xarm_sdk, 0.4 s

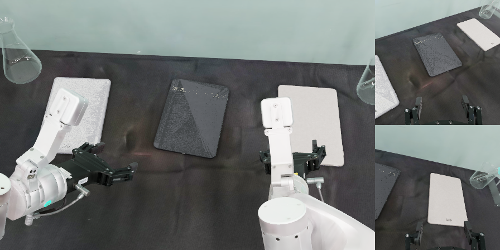R 530 -190 136, 83 -22 -52, -6 -95 30, 70. L 508 121 133, 63 -52 -57, -57 -81 11, 70. Camera 107 -13 840, 56 1 -83, 2 -100 0
right.set_servo_cartesian([530.0, -190.2, 136.0, 150.0, -53.1, 21.1])
right.set_gripper_position(846)
left.set_servo_cartesian([508.4, 121.4, 133.3, 169.1, -54.3, -26.4])
left.set_gripper_position(850)

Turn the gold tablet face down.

finish()
